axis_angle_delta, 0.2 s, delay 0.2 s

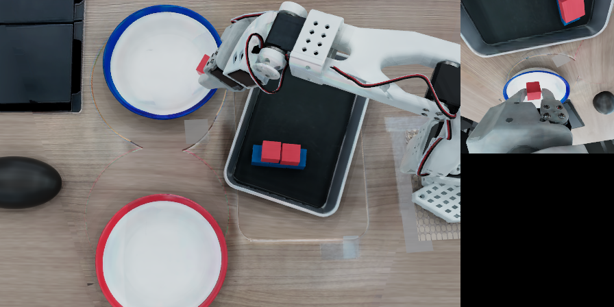R 260 -97 76, 40 -17 -90, 46 89 4, 20. Camera 234 124 666, 0 -21 -98, -100 -2 0

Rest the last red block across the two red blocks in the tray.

position: -3.4 3.6 0.9; rotation: -0.19 0.00 0.98 8.3; gripper: 0.7
